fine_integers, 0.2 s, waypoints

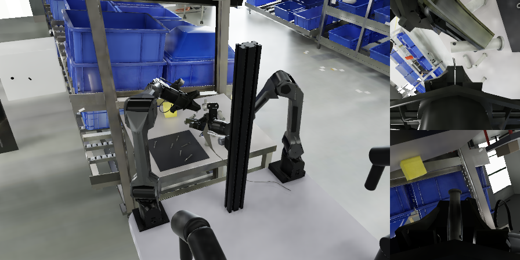R 275 25 126, 86 47 -19, -39 85 36, 13. L 315 -17 159, 6 -79 -61, 49 56 -67, 1. Camera -811 448 870, 77 -31 -56, -38 -93 0
27450,2527,12585,-1139,17976,6319,1321,31452,-1682,15867,6227,25148,-12118,146

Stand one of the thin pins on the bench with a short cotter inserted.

27701,2314,12587,-1190,17990,6243,748,30796,-1092,15982,6419,25505,-11945,0
